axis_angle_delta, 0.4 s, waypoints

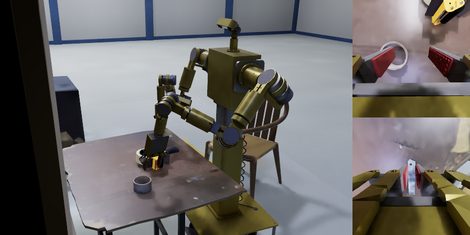R 337 -263 38, -1 0 -100, -71 -70 1, 15. L 559 272 105, 8 -35 -93, -98 -22 0, 67. Camera 948 1675 882, -32 -88 -34, -94 34 0

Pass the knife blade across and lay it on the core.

right position: 0.8 1.3 2.3; rotation: 0.01 -0.03 -1.00 10.1; gripper: 0.8
left position: -4.7 -10.7 3.0; rotation: -0.90 -0.11 -0.42 8.2; gripper: 4.6
